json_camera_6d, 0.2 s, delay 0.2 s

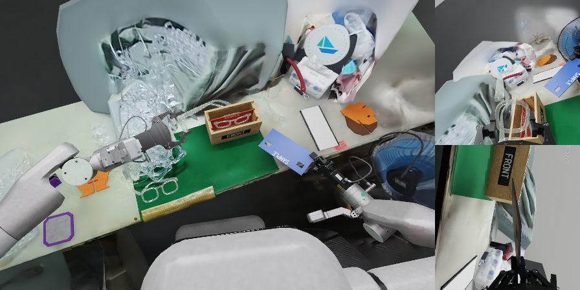R 305 37 759, -57 -68 46, -25 -38 -89, 2. L -94 -53 620, 85 -44 30, 41 90 14, 46. Camera 844, 0 -37 -93
{"right": {"position": [0.305, 0.037, 0.759], "rotation": [-0.784, 0.619, -0.044, -0.254, -0.384, -0.888], "gripper": 0.002}, "left": {"position": [-0.094, -0.053, 0.620], "rotation": [0.327, -0.005, -0.945, 0.414, 0.900, 0.138], "gripper": 0.046}}

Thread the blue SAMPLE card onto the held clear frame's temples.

{"right": {"position": [0.296, 0.025, 0.746], "rotation": [-0.709, 0.704, -0.040, -0.309, -0.361, -0.880], "gripper": 0.000}, "left": {"position": [-0.085, -0.063, 0.614], "rotation": [0.459, 0.250, -0.853, 0.249, 0.885, 0.394], "gripper": 0.000}}
